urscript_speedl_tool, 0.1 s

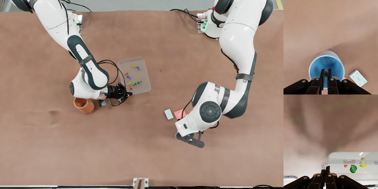R -89 1007 377, 73 67 16, -21 0 98, 4. L 215 913 148, 0 100 0, -93 0 36, 10. Camera 1037, -2 94 35, 100 2 0

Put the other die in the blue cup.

speedl(in_tool([0.000, 0.000, 0.000, 0.00, 0.00, 0.00]), a=5) # right
rq_move(255) # right
speedl(in_tool([-0.001, -0.001, 0.043, 0.00, 0.00, 0.00]), a=5) # left
rq_move(255) # left
